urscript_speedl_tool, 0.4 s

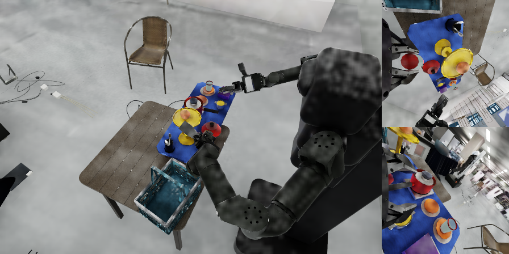R 184 907 1081, -89 44 16, 43 64 64, 70. L 60 855 679, 1 67 74, 62 -58 52, 38. Camera 1192, 0 75 66, 100 0 0

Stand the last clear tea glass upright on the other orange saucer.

speedl(in_tool([-0.087, -0.084, -0.059, 0.46, -0.01, 0.44]), a=5) # right
rq_move(86) # right
speedl(in_tool([-0.016, 0.110, 0.026, -0.56, 0.24, -0.19]), a=5) # left
rq_move(255) # left
